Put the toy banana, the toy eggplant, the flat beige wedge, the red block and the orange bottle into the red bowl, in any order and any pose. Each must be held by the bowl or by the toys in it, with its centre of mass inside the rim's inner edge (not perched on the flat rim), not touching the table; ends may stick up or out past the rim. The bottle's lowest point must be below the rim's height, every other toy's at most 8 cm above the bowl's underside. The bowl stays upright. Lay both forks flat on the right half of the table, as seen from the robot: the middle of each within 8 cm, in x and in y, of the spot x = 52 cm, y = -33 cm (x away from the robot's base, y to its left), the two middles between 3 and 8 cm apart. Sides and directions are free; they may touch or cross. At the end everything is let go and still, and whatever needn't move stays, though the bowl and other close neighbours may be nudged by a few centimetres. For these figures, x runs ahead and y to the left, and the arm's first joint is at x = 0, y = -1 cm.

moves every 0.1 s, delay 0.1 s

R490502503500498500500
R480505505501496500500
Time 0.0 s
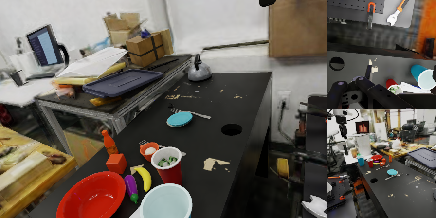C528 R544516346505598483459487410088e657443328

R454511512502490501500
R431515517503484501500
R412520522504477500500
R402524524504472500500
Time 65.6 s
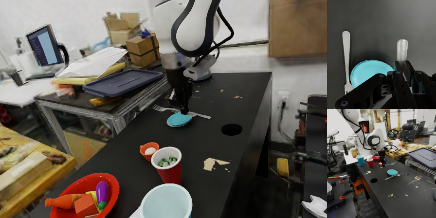C528 R504592415499600502441501419012e583450373

R576491554497501499490
R572493558497501499490
R569494561498501500490
R567497561498501500490
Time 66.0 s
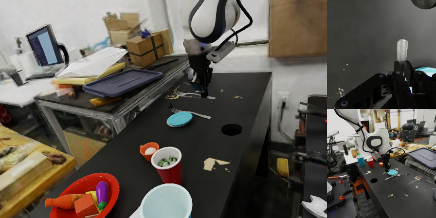C528 R526591436500600501438501421012e591447377

R565499560498501500490
R561506560497501501490
R558514560497501501490
R551529555496500501490
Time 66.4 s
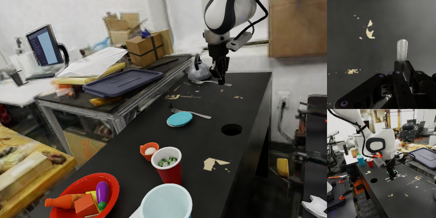C528 R547591456501600502436503423012e597449383

R544540550496500501490
R528545536497500501490
R515545525497499502490
R503538514498499502490
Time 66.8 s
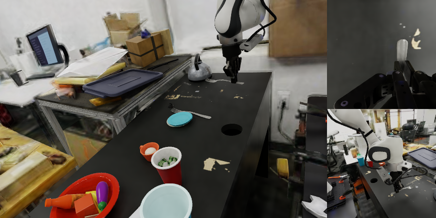C528 R562601470502600501434502424012e599455392

R497530508499498503490
R495520505499499503490
R496513504
R498506500
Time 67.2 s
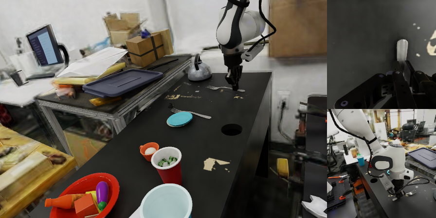C528 R563610473502600500435501424012e597461399

R499501497
R500500496499499502524
R500499496499499502524
R500499496499499502524
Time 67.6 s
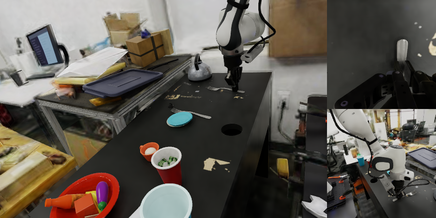C528 R563611473502600500435501424017e597462399

R500499496499499502515
R500499496499499502505
R500499496
R500499496
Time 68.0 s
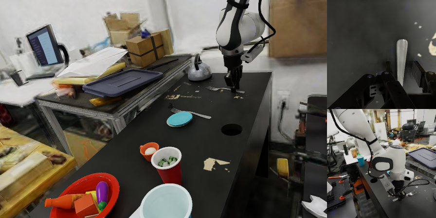C528 R563611473502600500435501424036e597462399

R500499496
R501499497
R500499497
R500498498
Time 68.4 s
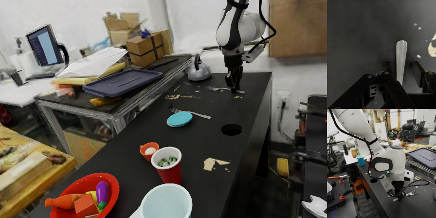C528 R563611472501600499435500424036e597462399

R499498498
R499497499
R499497499
R500498499
